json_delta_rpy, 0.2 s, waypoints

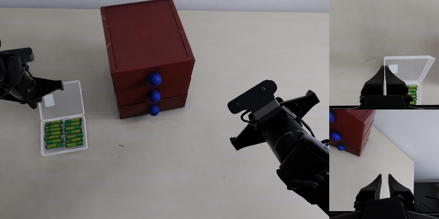R 293 -234 215, 75 -5 -66, 39 -77 50, 16. L 381 288 41, 23 4 -97, 22 -97 2, 2. Camera 14 -19 722, 46 -3 -89, 3 -100 5

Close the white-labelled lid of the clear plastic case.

{"right": {"position": {"x": 0.0, "y": 0.0, "z": 0.1}}, "left": {"position": {"x": 0.5, "y": 2.3, "z": 16.1}, "rotation": {"roll": 3.9, "pitch": -15.0, "yaw": -1.5}, "grip": 0.00}}
